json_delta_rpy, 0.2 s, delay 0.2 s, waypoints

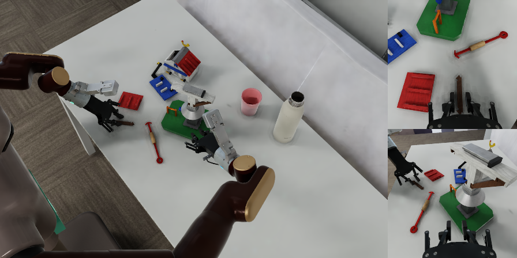R 531 -42 100, 5 87 -48, 100 -7 -2, 22. L 380 196 22, 46 -45 -76, -70 -71 0, 22. Camera 154 -519 1218, 30 39 -87, 80 -60 0

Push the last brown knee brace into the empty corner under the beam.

{"right": {"position": {"x": 1.0, "y": -0.2, "z": 0.3}, "rotation": {"roll": 0.0, "pitch": 0.0, "yaw": -0.1}, "grip": 0.35}, "left": {"position": {"x": 3.6, "y": -5.2, "z": -6.0}, "rotation": {"roll": 0.3, "pitch": 0.3, "yaw": 0.5}}}
